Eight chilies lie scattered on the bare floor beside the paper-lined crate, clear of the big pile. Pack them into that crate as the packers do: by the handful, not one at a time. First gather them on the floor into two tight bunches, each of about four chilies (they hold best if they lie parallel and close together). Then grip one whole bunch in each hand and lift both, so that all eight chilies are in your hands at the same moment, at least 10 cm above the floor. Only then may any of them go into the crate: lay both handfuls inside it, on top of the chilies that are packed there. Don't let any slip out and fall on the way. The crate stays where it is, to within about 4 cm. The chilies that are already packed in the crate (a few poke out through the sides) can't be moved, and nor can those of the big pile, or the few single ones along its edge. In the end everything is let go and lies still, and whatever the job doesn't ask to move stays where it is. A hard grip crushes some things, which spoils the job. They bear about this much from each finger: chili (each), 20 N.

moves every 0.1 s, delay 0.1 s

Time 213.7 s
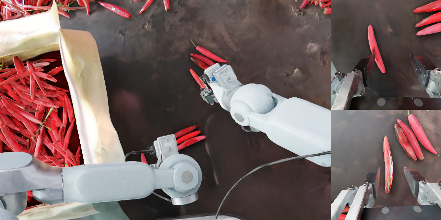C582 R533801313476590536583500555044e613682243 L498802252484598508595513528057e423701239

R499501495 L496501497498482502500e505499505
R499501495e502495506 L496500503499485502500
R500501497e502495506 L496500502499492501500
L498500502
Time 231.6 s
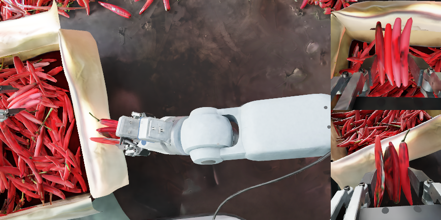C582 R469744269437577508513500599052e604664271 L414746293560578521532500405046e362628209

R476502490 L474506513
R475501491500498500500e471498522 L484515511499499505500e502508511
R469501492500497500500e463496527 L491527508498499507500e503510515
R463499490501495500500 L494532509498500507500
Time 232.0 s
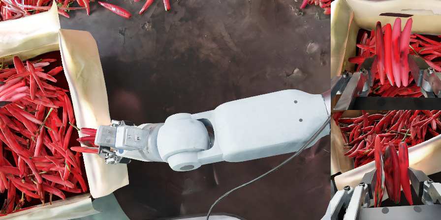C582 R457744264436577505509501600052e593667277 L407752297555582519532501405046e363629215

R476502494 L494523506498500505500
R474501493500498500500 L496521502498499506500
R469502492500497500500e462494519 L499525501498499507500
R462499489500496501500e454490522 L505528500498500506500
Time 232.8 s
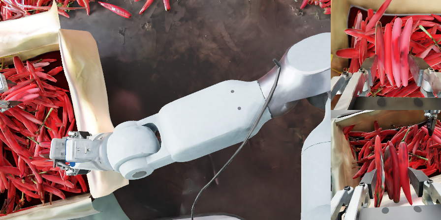C582 R434745256436577500502501600052e566666288 L407768299543589515532501405046e366634226

R475503497 L500513499498500503500e502509504
R481515498 L501508501500499502500
R481526498500499499500e474505499 L500507502500499502500
R478532493e470508496 L502507500
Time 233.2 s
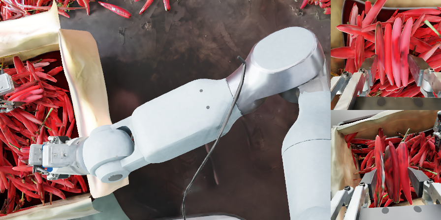C582 R425750255436577499499500600051e554666289 L407773299539591514533501405046e367636228

R485521498 L501505500499500501500
R492524500 L498503501500500501528
R493531500 L499502501500500501528
R494534497 L499501501500499501521
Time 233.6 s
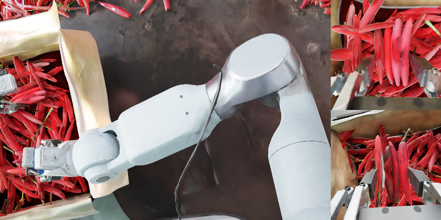C582 R420760254436577499499500600051e547670287 L408774299539591514532501405068e367637229

R494531499 L499501500500499500506
R494530500e496522486
R496525499e500522486 L499491500
R497518498 L498480500
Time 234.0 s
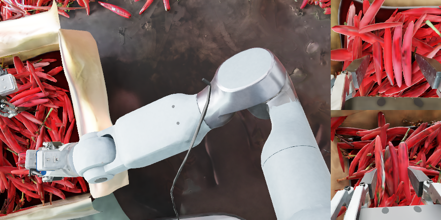C582 R418771254437577499498500600051e544675283 L407773299538591513533500405073e366636228

R498507501500500500523 L498469501501500497500
R498502499500499501523 L499463501502501494500
R498501498500499501517e503507495 L496463501503500493500
Re504508495 L495463501504500491500e492497471
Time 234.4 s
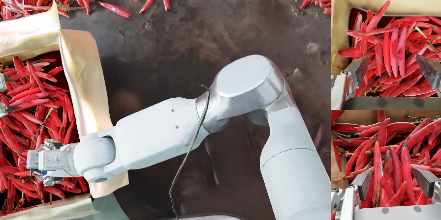C582 R417773254436577499498500600073e544678281 L406760298544589515532500405073e364633220

L493463500505500488500e493500471
L492471500504499490500
R500490500 L491481500502499494500
R500480500 L495483500502500494500
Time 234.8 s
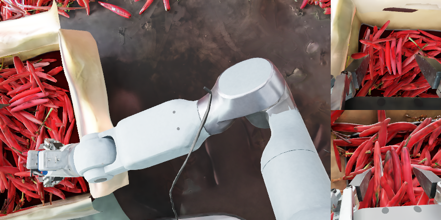C582 R418772254436577499498500600073e546678281 L404749297556581519532500405073e362632212

R501468500 L496489502502499497500
R504463500 L496496502
R505463499 L500499502
R504467499 L501499502
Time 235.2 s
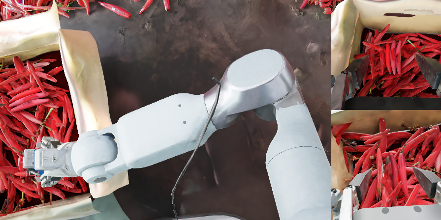C582 R419760254436577499498500600073e549675284 L403746297558579520533501406073e362631210

R505473498
R505478499
R504482499e500482510
R503485500e497479511
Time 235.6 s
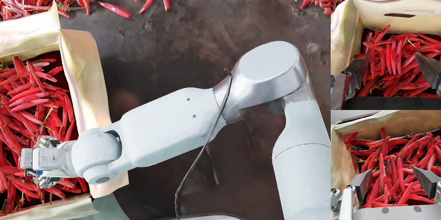C582 R421751254436577498499501600073e551671287 L403746297558579521533501406073e362631210

R502489501
R501492498
R501493498
R501492500e496486507
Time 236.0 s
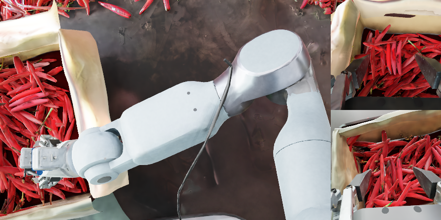C582 R422748254436577498498500600073e551665289 L403746298558579521533501406073e362631210

R501492501e495483508
R501493500
R501494498
R500496498
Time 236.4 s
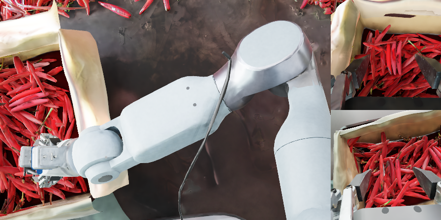C582 R423745254436577498498500600073e550661291 L403746298558579521533501406073e362631210

Re498496502
Re498496502
hold
R499499498
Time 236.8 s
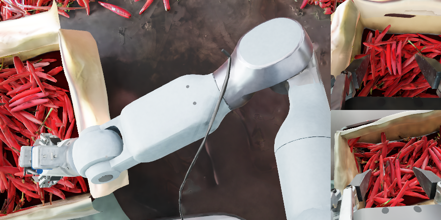C582 R423745255436577499498500600073e550660292 L403746298558579521533501406073e362631210

R499499498
hold
hold
hold
hold
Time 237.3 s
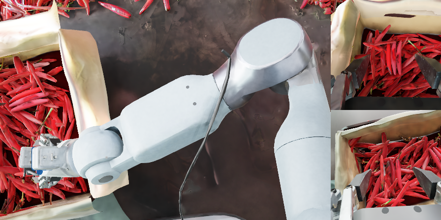C582 R423745254436577499498500600073e550660292 L403746298558579521533501406073e362631210

hold
hold
hold
hold
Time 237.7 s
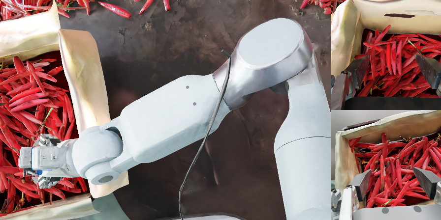C582 R423745254436577499498500600073e550660292 L403746298558579521533501406073e362631210

hold
hold
hold
hold
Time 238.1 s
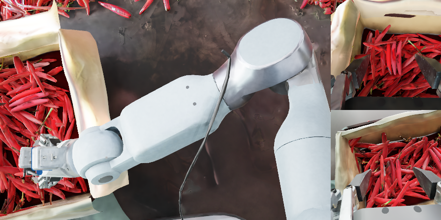C582 R423745254436577499498500600073e550660292 L403746298558579521533501406073e362631210

hold
hold
hold
hold
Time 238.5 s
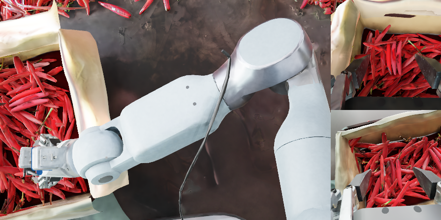C582 R423745254436577499498500600073e550660292 L403746298558579521533501406073e362631210

done
